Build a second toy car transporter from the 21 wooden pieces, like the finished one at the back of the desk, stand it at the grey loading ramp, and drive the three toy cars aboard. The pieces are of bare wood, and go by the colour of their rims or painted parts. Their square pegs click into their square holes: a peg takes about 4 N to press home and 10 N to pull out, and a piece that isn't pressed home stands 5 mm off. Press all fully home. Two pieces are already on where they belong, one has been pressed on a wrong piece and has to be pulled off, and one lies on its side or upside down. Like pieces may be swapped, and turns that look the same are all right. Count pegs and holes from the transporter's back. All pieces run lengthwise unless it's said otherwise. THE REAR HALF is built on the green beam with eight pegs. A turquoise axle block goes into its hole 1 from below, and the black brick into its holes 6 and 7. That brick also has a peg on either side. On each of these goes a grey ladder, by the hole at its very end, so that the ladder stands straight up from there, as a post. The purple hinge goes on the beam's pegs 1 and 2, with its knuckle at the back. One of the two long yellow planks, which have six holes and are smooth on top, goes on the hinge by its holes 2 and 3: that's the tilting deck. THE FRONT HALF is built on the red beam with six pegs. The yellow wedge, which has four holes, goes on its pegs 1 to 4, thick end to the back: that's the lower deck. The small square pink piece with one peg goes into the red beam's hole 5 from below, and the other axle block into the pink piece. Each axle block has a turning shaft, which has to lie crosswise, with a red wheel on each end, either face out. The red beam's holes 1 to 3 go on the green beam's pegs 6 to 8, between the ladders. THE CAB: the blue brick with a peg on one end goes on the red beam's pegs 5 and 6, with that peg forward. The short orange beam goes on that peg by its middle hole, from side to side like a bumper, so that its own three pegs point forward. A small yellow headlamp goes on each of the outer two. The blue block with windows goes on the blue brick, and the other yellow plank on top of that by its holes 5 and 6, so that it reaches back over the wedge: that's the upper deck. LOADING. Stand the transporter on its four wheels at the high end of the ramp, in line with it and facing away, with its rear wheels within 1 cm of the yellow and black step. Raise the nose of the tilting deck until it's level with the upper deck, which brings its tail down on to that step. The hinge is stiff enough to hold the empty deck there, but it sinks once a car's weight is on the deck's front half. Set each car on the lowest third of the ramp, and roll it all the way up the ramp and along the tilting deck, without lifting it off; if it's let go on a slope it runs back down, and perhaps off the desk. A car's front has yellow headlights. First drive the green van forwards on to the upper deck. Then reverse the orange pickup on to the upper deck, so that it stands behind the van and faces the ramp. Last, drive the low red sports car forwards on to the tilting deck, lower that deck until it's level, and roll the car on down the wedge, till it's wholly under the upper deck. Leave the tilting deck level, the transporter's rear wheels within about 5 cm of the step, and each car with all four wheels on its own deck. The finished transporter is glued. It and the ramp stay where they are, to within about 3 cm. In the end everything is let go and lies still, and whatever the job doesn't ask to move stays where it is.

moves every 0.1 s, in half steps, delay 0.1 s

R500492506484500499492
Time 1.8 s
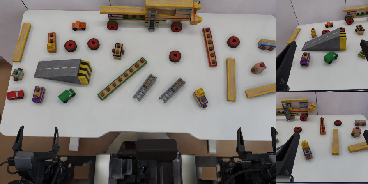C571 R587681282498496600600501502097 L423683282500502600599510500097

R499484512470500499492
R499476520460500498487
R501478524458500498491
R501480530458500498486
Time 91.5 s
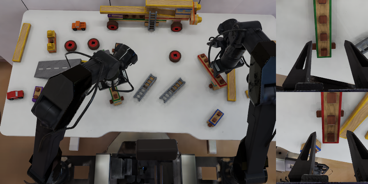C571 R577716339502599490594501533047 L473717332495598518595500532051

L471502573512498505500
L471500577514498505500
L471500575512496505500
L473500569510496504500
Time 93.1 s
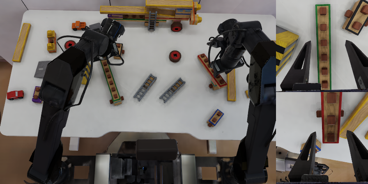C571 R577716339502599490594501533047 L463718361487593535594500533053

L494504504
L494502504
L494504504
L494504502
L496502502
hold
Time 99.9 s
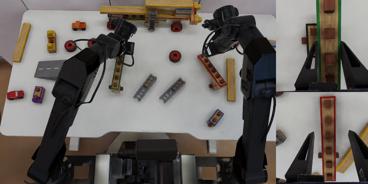C571 R570717363494598517595500532052 L481724374506586550599501486031

R498566490 L470512507
R498558490 L476510505
R500546494 L486504503
R502530496 L490504502
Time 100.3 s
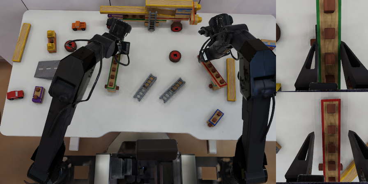C571 R569728362494598516595500533052 L476726376506586550599501487031

R502524498 L494504500
R502522498 L498504500
R502518498
R502516498 L502504500
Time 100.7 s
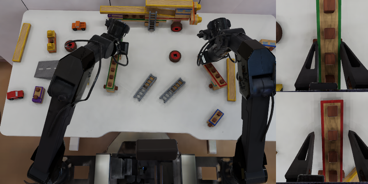C571 R570732362494599516595500533052 L475727376506586550599501487031

R502512500 L500508500
R502508500 L500512498
R502504500 L500516498
L500516498
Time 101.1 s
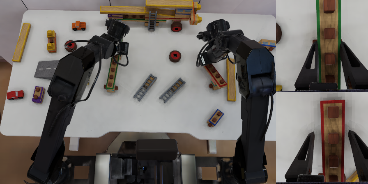C571 R570734362494599516595500533052 L476727376506586551599501487031

L500516498
R502500500500498498460 L500514498
R502500500500498498460 L500514496
R502500500500500498461 L498514496
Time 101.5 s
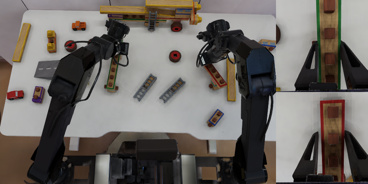C571 R570735362494599516595500533035 L476728376507585552599500487031

R500500500500500500470 L498514496
R500500500500500500470 L498514494
R500500500500500500470 L498512496
L498512496
L498512494
L498512496
L498512496
L498510496
L498510496
L498510496
L498508496
L498510496
L498510496
L498508496
L498508496
L498508496
L498508496
L496502500
L494498504
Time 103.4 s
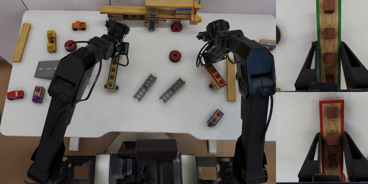C571 R570735362495599516595500533031 L476728377507585552599500487031

L494504502
L496508502
L500502494
L505496486
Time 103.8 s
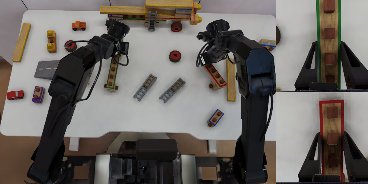C571 R570735362495599516595500533031 L476728377507585552599500486031

L505502488
L500510490
L494502492
L488496491
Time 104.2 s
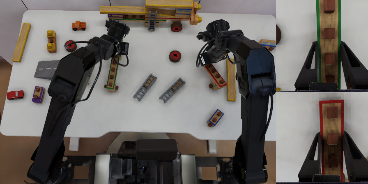C571 R570735362495599516595500533031 L476728377507585552599500487031

L490504494
L496508494
L504502500
L510498506
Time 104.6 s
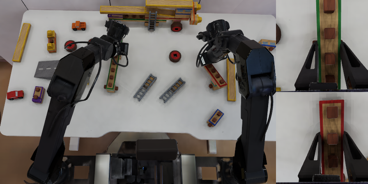C571 R570735362495599516595500533031 L475728376507585552599500487031

L508502504
L504508502
L498504498
L494498494
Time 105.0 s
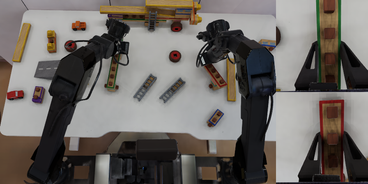C571 R570735362495599516595500533031 L476728377507585552599500487031

L494504492
L496510492
L498510492
L498508492
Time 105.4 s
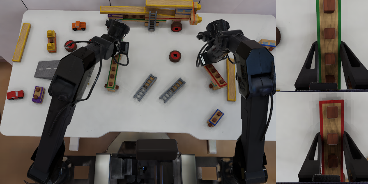C571 R570735362495599516595500533031 L476728377507585553599500487031

L498508492
L498508492
L498508492
L498508492
L498508492
L498508492
L498508492
L498508492
L498508492
L498508492
L498508492
L498488492
L498468492
L516456495
L536442504
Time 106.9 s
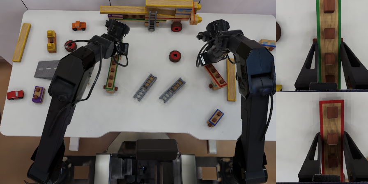C571 R570735362495599516595500533031 L475728375505588548599501487031

L540452510508500496490
L531462513512502495490
L519472515512500495490
L515476515510500496490
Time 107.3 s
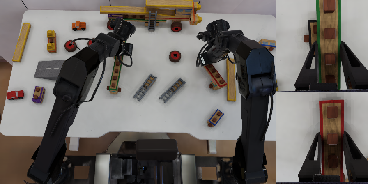C571 R570735362495599516595500533031 L479727374505589546599502486031

L511472515510500496490
L513466515510500494490
L511464513510500494490
L509464514510500494490
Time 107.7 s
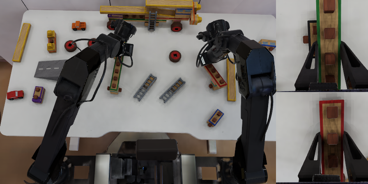C571 R570735362495599516595500533031 L480728374504588547599503487031

L511464515510500494490
L511464515510500494490
L508470510508500496490
L506476508506500496490
L504486504
L502496502
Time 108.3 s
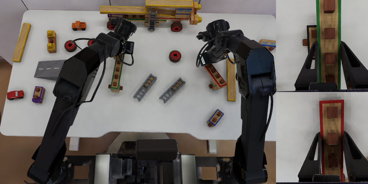C571 R570735362495599516595500533031 L481724375506587549599501487031

hold
hold
L488504501
L474508501
L476508499
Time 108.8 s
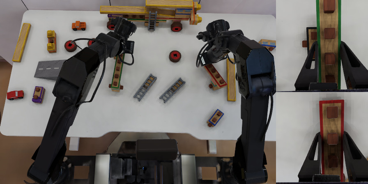C571 R570735362495599516595500533031 L481724375507586550599500486031

L472508501
L476508503
L480506501
L486508501
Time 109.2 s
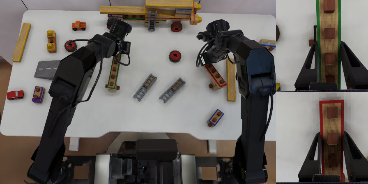C571 R570735362495599516595500533031 L477725375506586550599500487031

L494508500
L496508500
L494510500
L496514500
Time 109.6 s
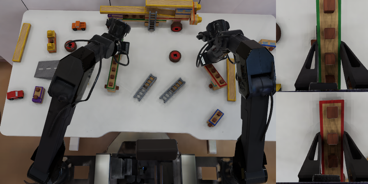C571 R570735362495599516595500533031 L476726376506586551599500487031

L494518498
L494520498
L494522498
L494516500
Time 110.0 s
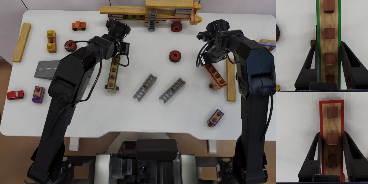C571 R570735362495599516595500533031 L476727376507586551599500487031

L494512498
L494510498
L494510498
L494510498
L494510498
L494510498
L494510498
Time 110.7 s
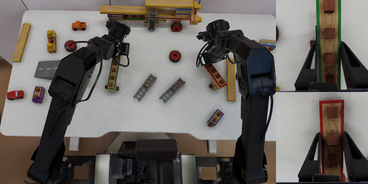C571 R570735362495599516595500533031 L476728376507586551599500487031

L494508500
L496508500
L496508498
L496508498
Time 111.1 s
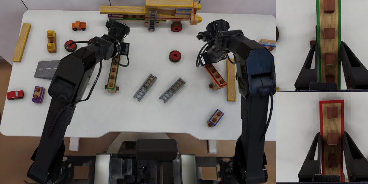C571 R570735362495599516594500533031 L476728376507586551599500487031

L498508498
L498508498
L498506498
L498506498
L498506498
L498506498
L498506500
L498506498
L498506498
L498506498
L498506500
L498494500
L498484498
L494486498
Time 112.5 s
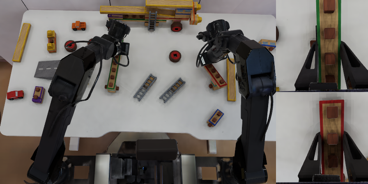C571 R570735362495599516594500533031 L476728376507586551599500487031

L492486498
L498486500
L506480504506500498490
L506484504506500498490
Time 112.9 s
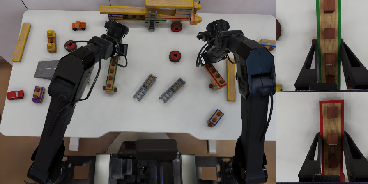C571 R570735362495599516595500533031 L474729375505587549599501487031

L506488504
L508492502
L508496502
L506496500
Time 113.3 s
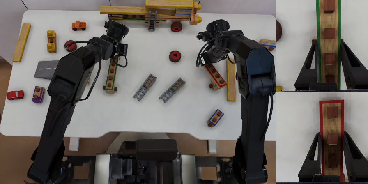C571 R570735362495599516595500533031 L474730375505586550599501488031

L506494500
L506494498
L506494498
L506494498
L506494498
L506494498
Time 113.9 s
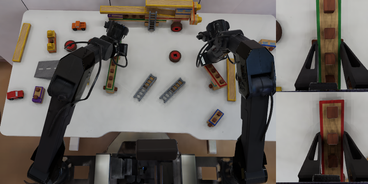C571 R570735362495599516594500533031 L474730376505586551599501488031

L504494500
L502494500
L502496500
L502496500
L502496500
L502496500
L502496502
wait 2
L500508498498502500490
L498518494
L496526492496500502490
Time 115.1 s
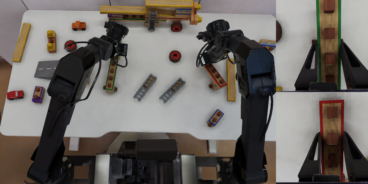C571 R570735362495599516594500533031 L474729376506586551599501487031

L496532490494500502490
L496532490492500504490
L496530490488500505490
L494528490484500507490
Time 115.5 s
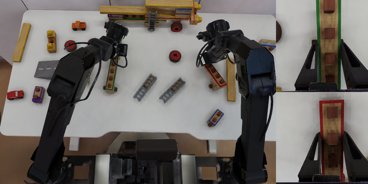C571 R570735362495599516594500533031 L474730376506586551599501487031

L496528490486500503490
L496530490488500497490
L496530490500500496490
L496530490512500497490
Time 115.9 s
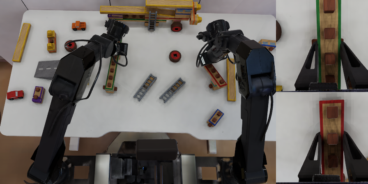C571 R570735362495599516594500533031 L474730376506587548599501487031

L495528488510500502490
L495528486500502510490
L495528486488502507490
L495530486480500503490
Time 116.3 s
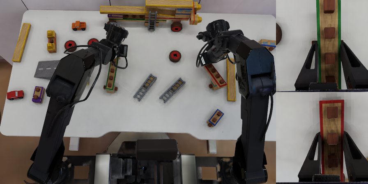C571 R570735362495599516594500533031 L475730376506583556599501488031

L496522490484500501490
L498516494492500500490
L498512494
L498508498498500500490
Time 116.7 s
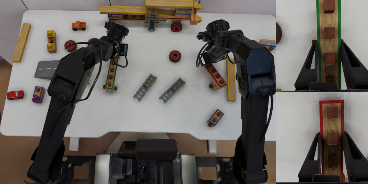C571 R570735362495599516594500533031 L475730376506585552599501487031

L500510498
L498510496
L498510496
L498510496
L498510496
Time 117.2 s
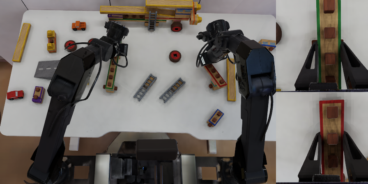C571 R570735362495599516594500533031 L475730376506585552599501487031

L498510496
L498510496
L498508498
L500508498
L500508496
L500508496
L498508498
L498506498
L500506498
L500506498
L500504498
L500504498
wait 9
L502472492498504500490
L505444486498508500490
L514436465498520502490
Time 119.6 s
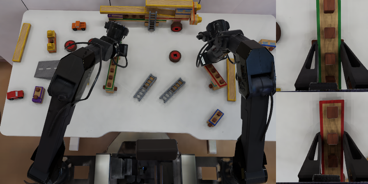C571 R570735362495599516594500533031 L474730375506587549599501486031

L526430455504532500490
L525436473508522496490
L525432477512522493490
L529430469512530493490
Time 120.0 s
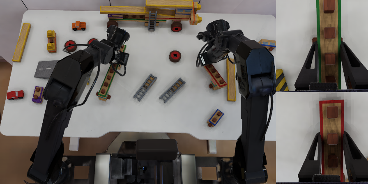C571 R570735362495599516594500533031 L477727363510591540595503469031

L532430455510536494490
L534432455512536493490
L534438455512536493490
L534442455512536493490
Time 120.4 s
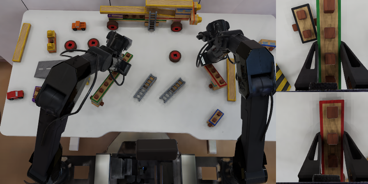C571 R570735362495599516594500533031 L481724351520592533584501446031

L536446456512536491490
L534450455514536491490
L534454453514536491490
L536456454514538491490
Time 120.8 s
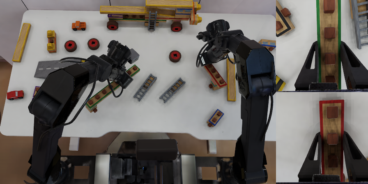C571 R570735362495599516594500533031 L486722338529592525567499426031

L536462454515538489490
L536466454513536489490
L536470452513536489490
L540472454515536487490
